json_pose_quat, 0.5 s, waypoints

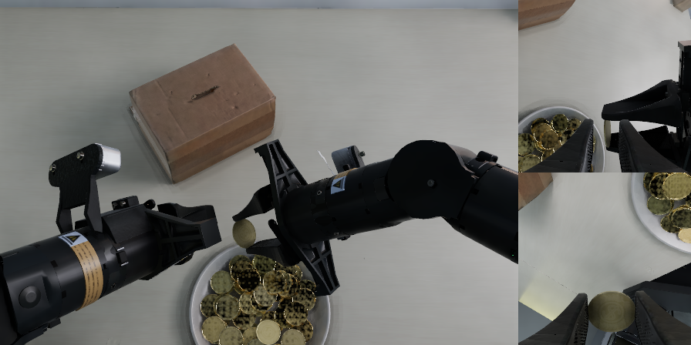R 178 4 190, 6 67 -74, -80 -41 -43, 32. L 169 62 244, 56 -54 -63, -9 -80 59, 17. Camera 4 -8 663, 47 2 -88, 3 -100 0
{"right": {"position": [0.178, 0.004, 0.190], "rotation": [0.333, -0.829, 0.428, 0.138], "gripper": 0.032}, "left": {"position": [0.169, 0.062, 0.244], "rotation": [0.313, 0.902, 0.050, 0.293], "gripper": 0.017}}

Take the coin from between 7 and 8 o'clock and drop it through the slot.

{"right": {"position": [0.190, 0.011, 0.210], "rotation": [0.370, -0.797, 0.454, 0.146], "gripper": 0.030}, "left": {"position": [0.155, 0.063, 0.245], "rotation": [0.351, 0.889, 0.059, 0.287], "gripper": 0.018}}
